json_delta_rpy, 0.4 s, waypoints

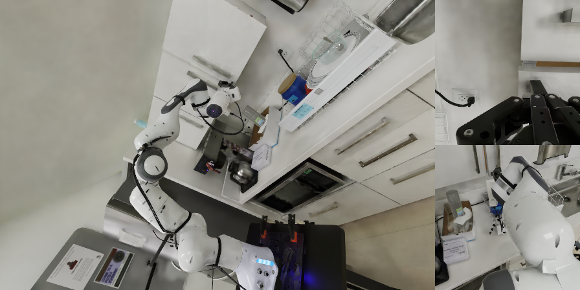R 817 -59 489, 95 29 -11, 11 3 99, 0. Camera -12 -768 574, 50 85 -16, 30 -35 -89

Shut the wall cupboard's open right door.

{"arm": {"position": {"x": 31.7, "y": -0.6, "z": 4.7}, "rotation": {"roll": 0.2, "pitch": -1.6, "yaw": -0.8}}}
